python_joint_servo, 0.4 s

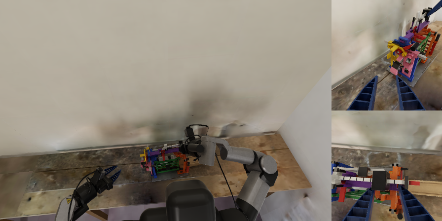R joints -87 -67 43 -123 -79 86 -18, 423 -83 280, 55 25 -80, 17 -97 -18, 40. L joints 52 70 53 -124 -32 -44 -19, 328 304 269, 67 -67 -32, -71 -71 0, 30. Camera -65 41 1203, 65 -4 -76, -9 -100 -3
right.servo_j([-1.521, -1.161, 0.754, -2.154, -1.386, 1.500, -0.320])
right.gripper.move(0.040)
left.servo_j([0.901, 1.215, 0.926, -2.171, -0.567, -0.774, -0.331])
left.gripper.move(0.030)

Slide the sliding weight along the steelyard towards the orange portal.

right.servo_j([-1.516, -1.167, 0.751, -2.158, -1.385, 1.497, -0.321])
